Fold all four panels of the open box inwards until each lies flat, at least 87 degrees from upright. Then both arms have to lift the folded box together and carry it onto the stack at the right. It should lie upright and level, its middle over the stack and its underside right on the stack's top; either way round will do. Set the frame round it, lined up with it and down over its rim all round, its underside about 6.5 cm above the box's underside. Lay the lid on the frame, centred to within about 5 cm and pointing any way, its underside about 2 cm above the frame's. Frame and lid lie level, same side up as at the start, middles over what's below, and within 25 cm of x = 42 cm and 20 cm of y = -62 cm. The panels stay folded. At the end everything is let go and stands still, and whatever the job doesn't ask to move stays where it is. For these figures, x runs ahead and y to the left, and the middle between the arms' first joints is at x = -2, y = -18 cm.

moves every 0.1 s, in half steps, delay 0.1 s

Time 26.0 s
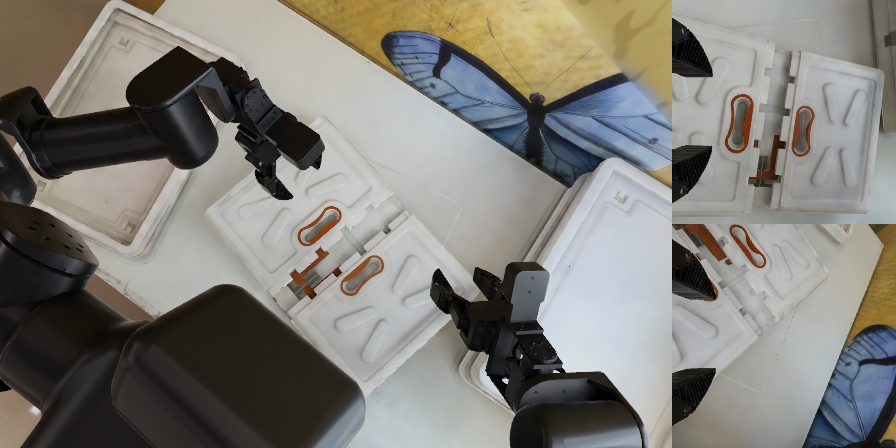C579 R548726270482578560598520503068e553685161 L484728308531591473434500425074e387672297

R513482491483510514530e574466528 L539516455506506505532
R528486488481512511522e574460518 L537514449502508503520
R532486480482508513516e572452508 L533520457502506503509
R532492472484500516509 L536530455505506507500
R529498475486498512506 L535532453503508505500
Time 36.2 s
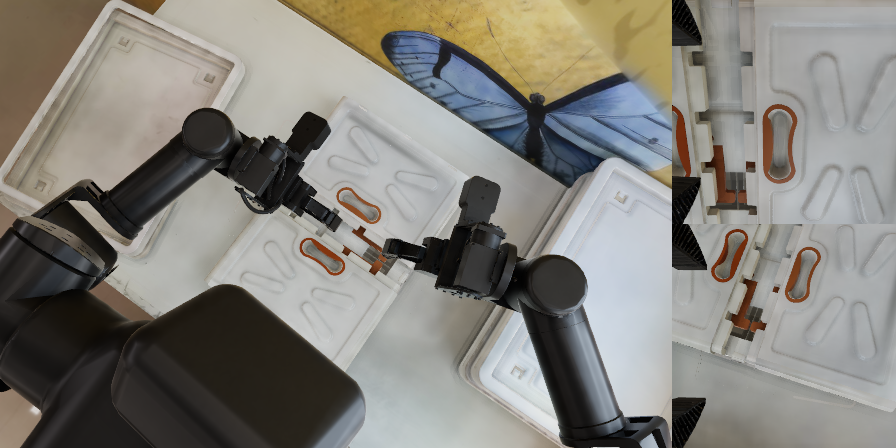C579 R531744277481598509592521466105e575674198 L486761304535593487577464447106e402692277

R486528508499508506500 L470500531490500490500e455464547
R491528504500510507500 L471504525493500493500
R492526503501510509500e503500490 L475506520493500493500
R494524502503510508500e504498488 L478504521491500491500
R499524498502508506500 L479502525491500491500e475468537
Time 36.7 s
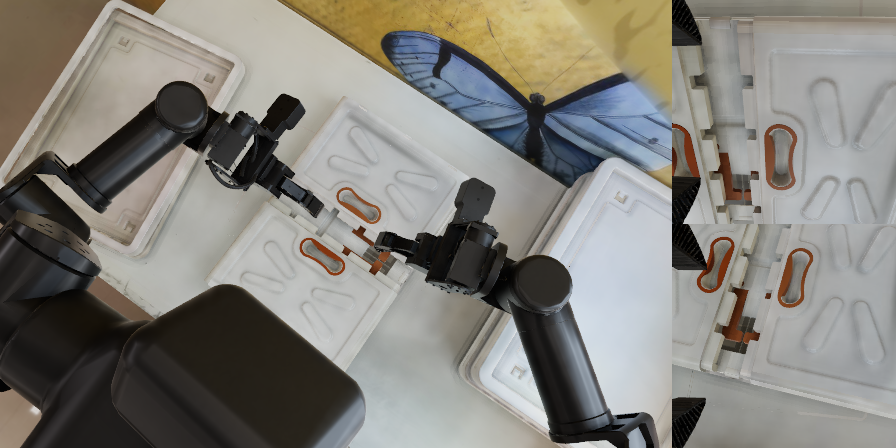C579 R529750279475596513587528460105e573676198 L480762308542588479573454450106e395687283

R496516498501504504500 L485500520e477468536
R499514498500504503500 L483504517497500500500
R498512501502506503500 L491502509495500496500
R498514501502506503500 L486504515498500497500
R499510498 L493500510e488480521
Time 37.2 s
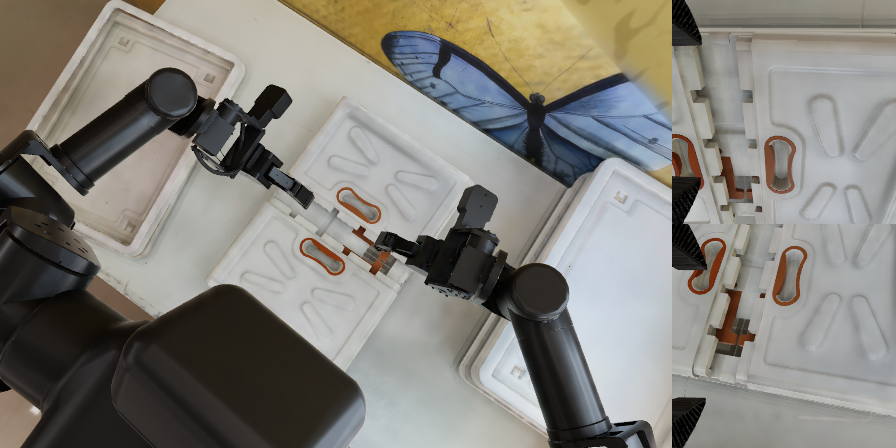C579 R528753279472595515584532457105e573677196 L477763310546585475571448452106e392682288

R499508498500502503500 L493500510499500498500e487478524
R498510501501504504500 L491502511496500498500
R500512500 L489502513496500498500
R499512498501504502500 L490502514498500497500
R500506500 L495500511
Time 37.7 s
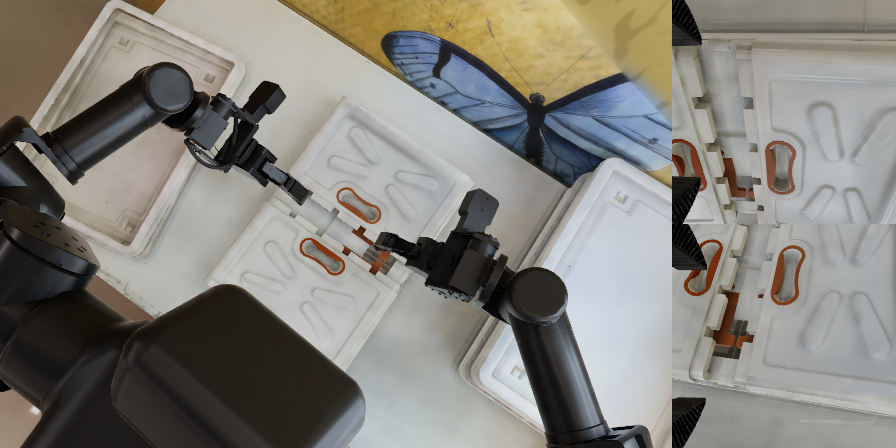C579 R527755279470594517582534455105e572677195 L475763312548583472569445454106e390679291

R500504497 L496500508e495490511
L498498504e497490510
L499498506
L501498504
L502498506
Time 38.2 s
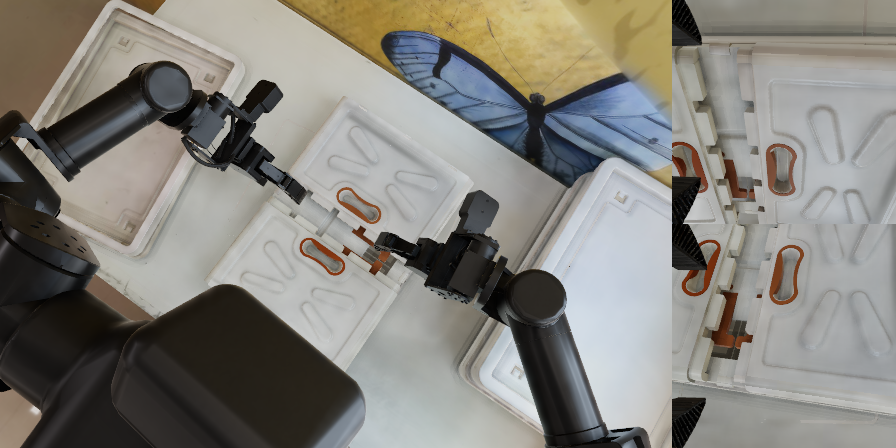C579 R527755279470594517582534454105e572677194 L475764312548583472569445454106e389678293

L501498504
hold
hold
R498506501502504503500 L492502506496500498500
R495514503502506506500 L487504509493500493500
R497512500 L487504509
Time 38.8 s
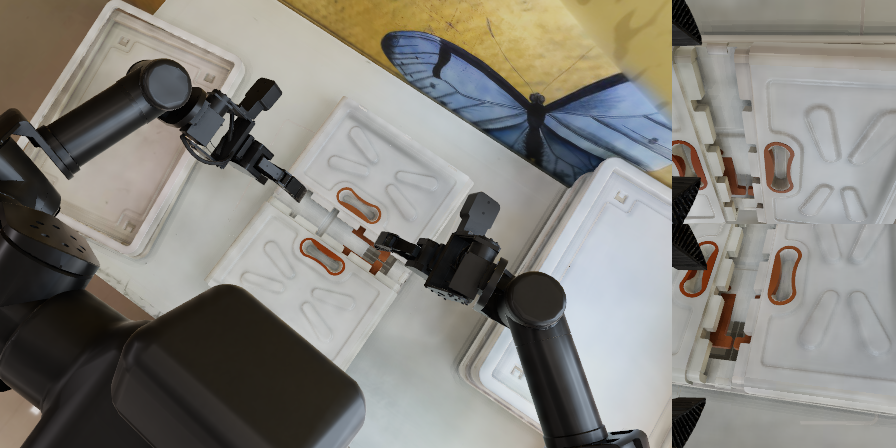C579 R527757279469593519580537453105e572678193 L474764314551581470567441455106e389677294

R498508501501504502500 L487504506496502498500
R497508502502504503500 L489504505495502496500
R494510499501504504500 L487504509496500498500
R500506500 L492502503e496486515
R498506501501502502500 L492504503497500500500e496484515
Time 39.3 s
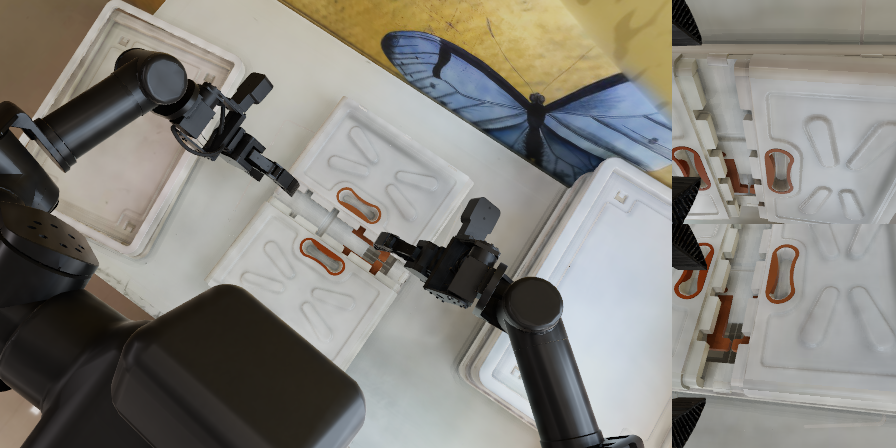C579 R526759279467592520578539451105e571679192 L472764315553579467566438457106e389676296

R497506502502502503500 L491504504496502498500
R497510500502504503500 L490504507495502496500
R500508500 L492502506
L494504502
hold
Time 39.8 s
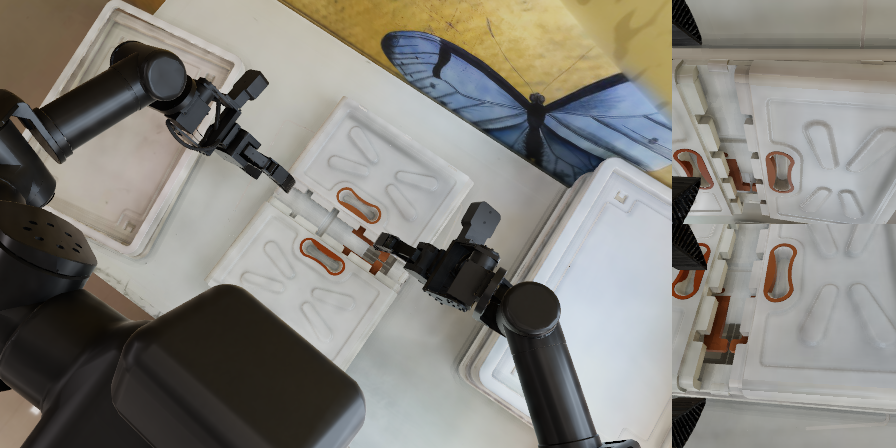C579 R526760280466591523576541450105e571679191 L470765316554576465564435458106e390674298

hold
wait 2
R500514500 L503516500
R496528498500502500500 L504532499
R493548493 L510552497500504500500
R487562489498504501500 L510566497
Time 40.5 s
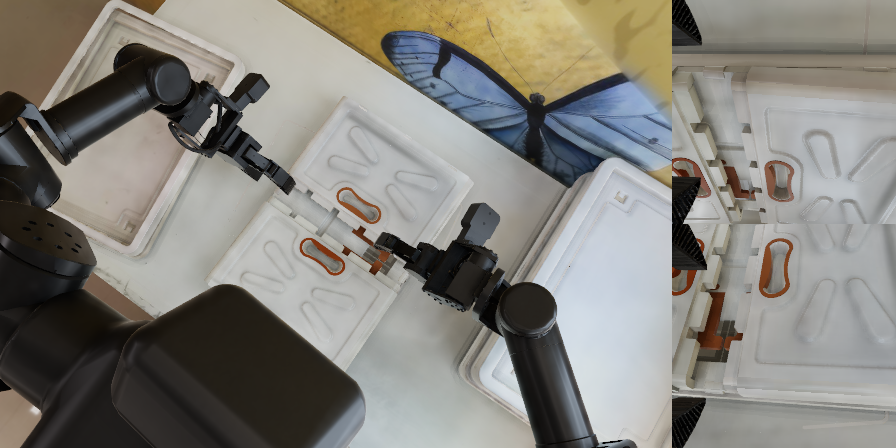C579 R526765280466591524576541450105e569680191 L471771316553577464563436457106e393676298

R493544490 L510544497
R490544490 L507538495
R492554496500502500500 L510544497
R488556494 L511540492
R488550494 L508528494
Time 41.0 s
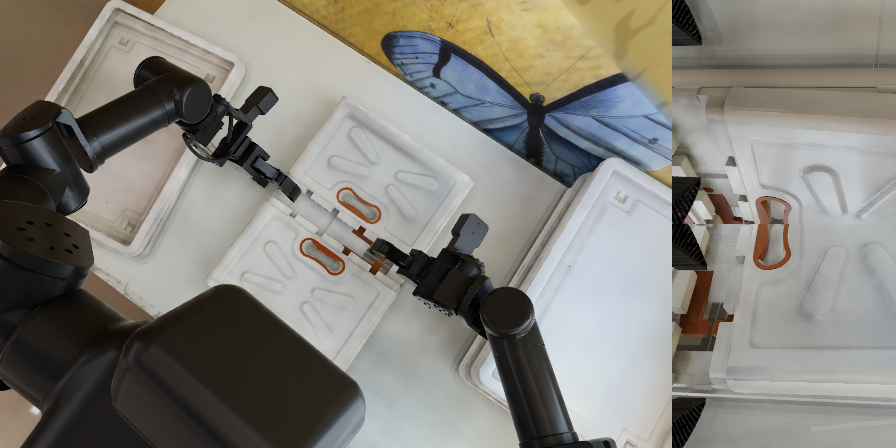C579 R524778279467591525575541448105e565684192 L473783315553577463563436457106e400679298

R492534499 L504512499
R494524499
R487512506e483512510 L510500493
R482504513e481512511 L518500487
R476500515 L524498483
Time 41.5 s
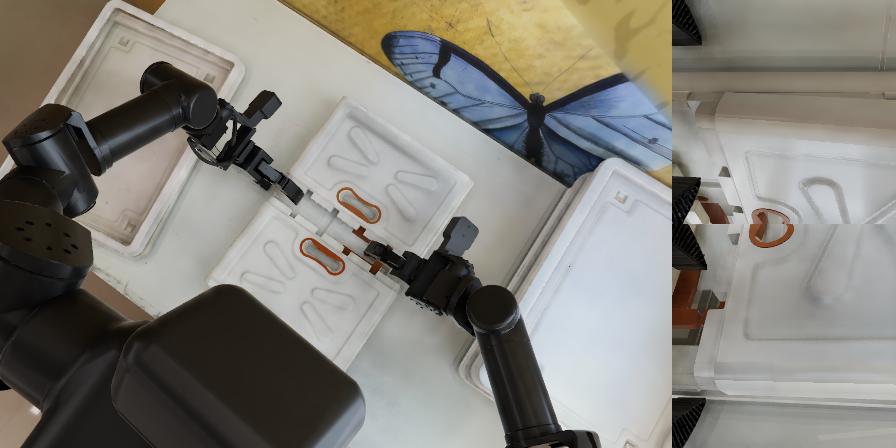C579 R521783281467591524574541448105e562686195 L475784315553577464563436457106e402681298

R479502512 L523498481
R480502514 L522498482
R480502514 L521500481
R479500515 L522500479
R474498519 L522500479
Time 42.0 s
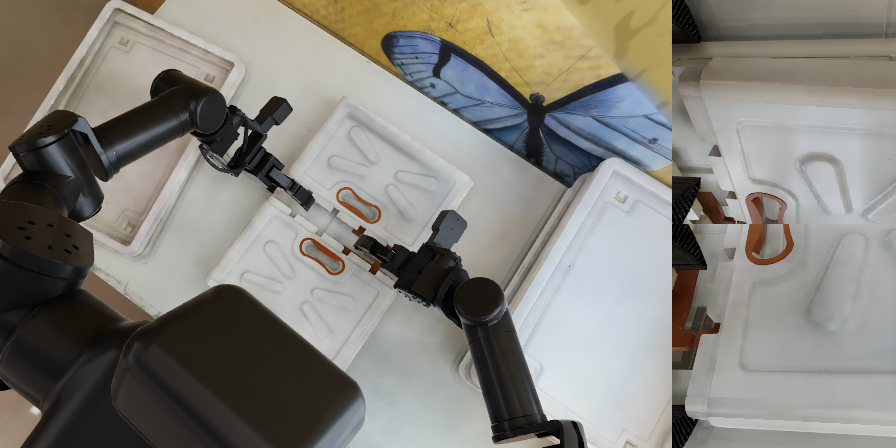C579 R518785283468592523575539447107e559688198 L479785312552578465564437456106e403682296

R479494515 L519498482
R479490512 L517496483
R481482511 L516488481497504495500
R481474511 L516480481497504495500
R481462511 L517466483497502495500
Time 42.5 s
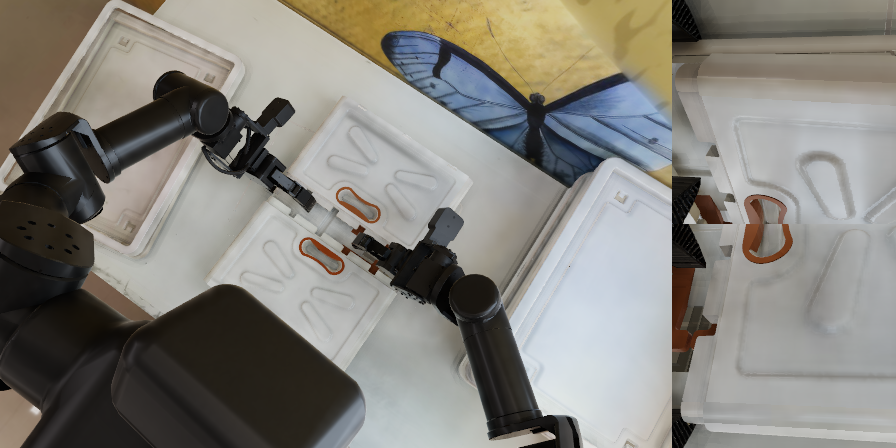C579 R517784283469592522575538446107e558688198 L479784311550579465565438455106e403682296

R482452513 L521454488497500495500
R483456514 L522458489495500493500
R483464514503498505500 L522466489495500493500
R484476512 L520476486495500493500
R484482512 L521482488497502492500
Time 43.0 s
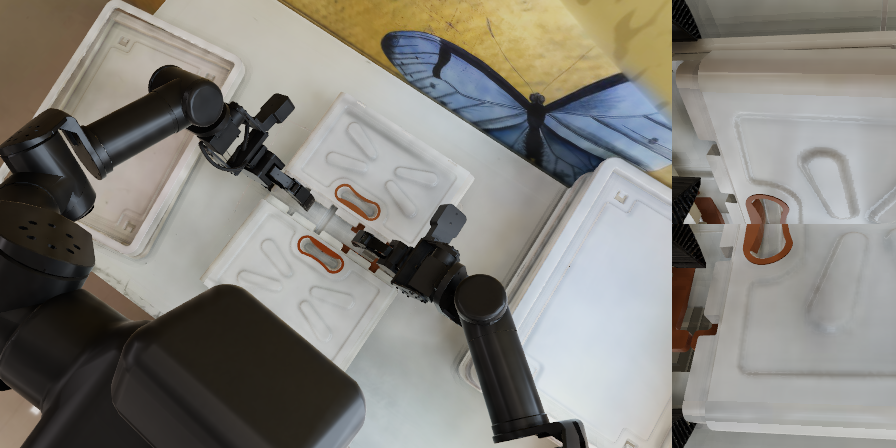C579 R517779283469592522575538446107e559688197 L479779311550579465565439455106e401681296

R484484512 L522484487497502492500
R484484512 L521486488495500493500e504508492
R484486512 L521486488495500493500
R484486512 L524486488497500492500
R484486512 L522488487495500493500
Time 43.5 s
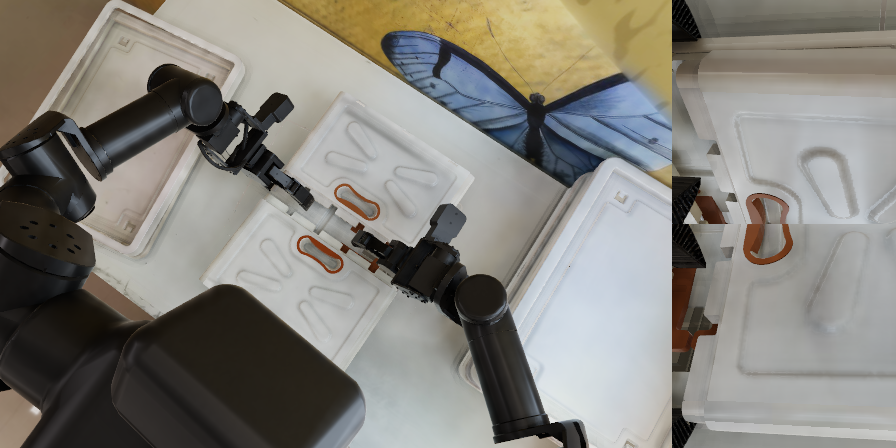C579 R517778283469592522575538447107e560688197 L479779311550579464565438455106e400682296

R484486512 L522488487497500495500
R484486512 L522486487497500495500
R484486512 L522486487497500492500
R484486512 L522486487497500492500
R484486512 L522486487495502493500
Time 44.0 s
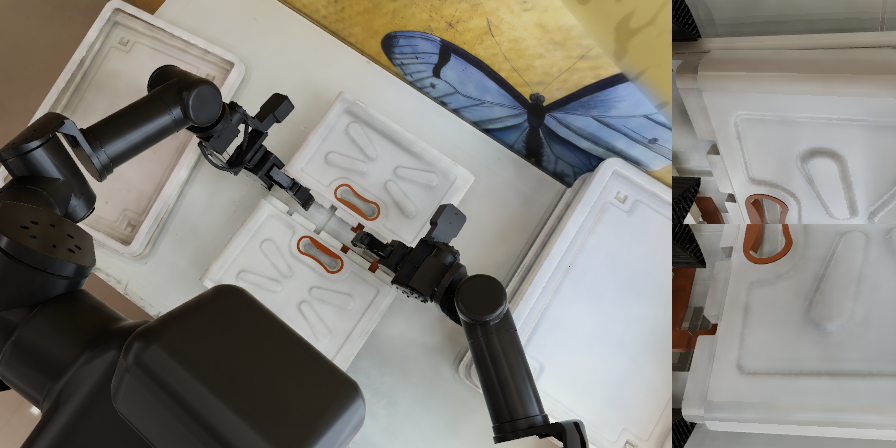C579 R517778283469592522575538447107e560688197 L479779311550579465565439455106e400682295

R484486512 L522486487495502493500
R484486512 L522486487495500493500
R487480516 L529480489495500493500
R491472521 L536472489495500493500
R502456528 L547456496497500492500
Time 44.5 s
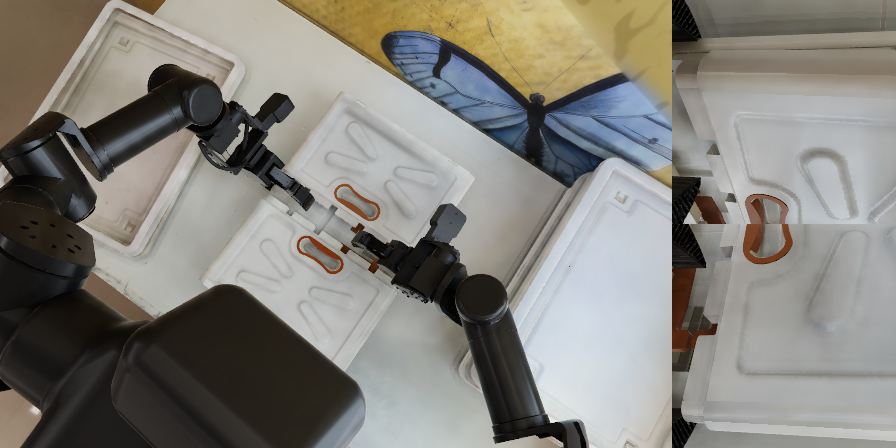C579 R517778283469593522575538446107e561687197 L479778311549579464566439455106e401682296

R512442534503500505500 L556442502497500492500
R523426540505500504500 L569426510496500491500
R531418544505498504500 L575416513497500490500
R535410546506498505500 L580408517497500490500
R538408547506498505500 L582406515496502491500e533482533
